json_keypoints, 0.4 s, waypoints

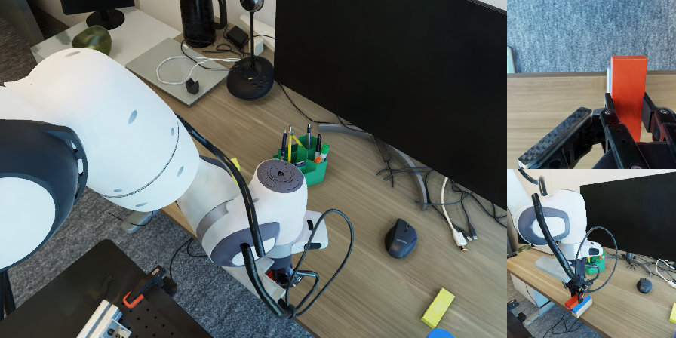R 493 -59 76, -1 -1 -100, -4 100 -1, 29. Camera 204 -279 887, 46 43 -78, 69 -73 0
{"arm": {"points": [494.0, -57.8, 196.4, 494.0, -83.2, 76.5, 491.9, -33.9, 76.3]}}

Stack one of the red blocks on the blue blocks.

{"arm": {"points": [492.7, -57.9, 197.9, 493.3, -73.8, 77.9, 492.1, -42.1, 77.9]}}
